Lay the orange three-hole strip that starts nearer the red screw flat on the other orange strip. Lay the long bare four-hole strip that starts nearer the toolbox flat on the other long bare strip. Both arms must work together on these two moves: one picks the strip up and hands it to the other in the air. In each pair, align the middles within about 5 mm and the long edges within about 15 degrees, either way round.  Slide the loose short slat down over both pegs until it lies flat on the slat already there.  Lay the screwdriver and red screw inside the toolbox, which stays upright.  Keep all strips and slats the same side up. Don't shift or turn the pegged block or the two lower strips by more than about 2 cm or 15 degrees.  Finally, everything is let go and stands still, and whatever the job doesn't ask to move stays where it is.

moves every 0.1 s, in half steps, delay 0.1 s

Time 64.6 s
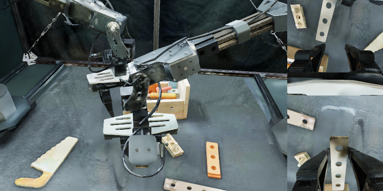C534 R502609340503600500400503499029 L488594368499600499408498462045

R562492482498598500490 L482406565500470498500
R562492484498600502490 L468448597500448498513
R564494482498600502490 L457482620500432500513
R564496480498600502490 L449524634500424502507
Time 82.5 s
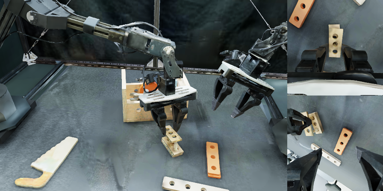C534 R553596369454588488588547511060 L520612367504599485409498459028

L505482495
L505482495
L505484495
L504484498
L503482496
L503486496
L504486499
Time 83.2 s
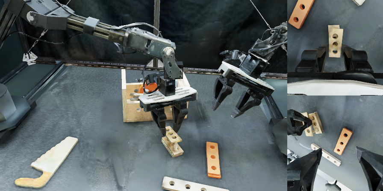C534 R553596369454588488588547511060 L520612367504599485408498460028

L504488501
L502490502
hold
hold
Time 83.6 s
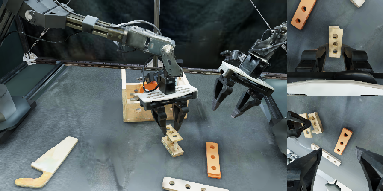C534 R553596369454588488588547511060 L520610366506599485408499460028

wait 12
L502504498500498500490
L501510496502494502490
L503512496
L501512496
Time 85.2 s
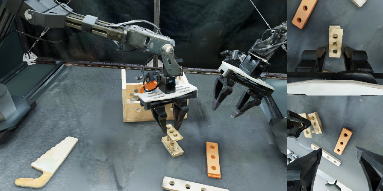C534 R553596369454588488588547511060 L521610367506599486409500459028

L501514496
L501512494
L499512496
L499512496
L499512494
L499512496
